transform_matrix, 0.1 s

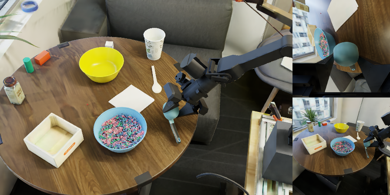R 433 67 77, 59 34 -73, -62 -39 -68, 54. Camera 319 749 928, 19 -64 -75, -96 -28 0
matrix: 0.520 -0.618 0.589 0.433 -0.854 -0.392 0.343 0.067 0.019 -0.681 -0.732 0.077; gripper: 0.054

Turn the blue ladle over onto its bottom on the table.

matrix: 0.521 -0.478 0.708 0.435 -0.841 -0.431 0.328 0.062 0.149 -0.765 -0.626 0.088; gripper: 0.014
